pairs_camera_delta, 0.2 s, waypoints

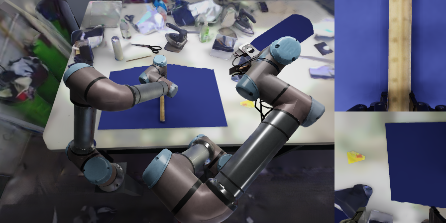R 343 -170 796, 4 0 100, -100 1 4, 87. L -35 -137 1253, 2 48 87, -100 2 1, 31. Camera 1057, -2 -48 -88

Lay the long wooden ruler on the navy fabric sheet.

L: position x=-1 y=+4 z=+7 rotation rx=-0.1 ry=+0.0 rz=+0.0 grip=-26
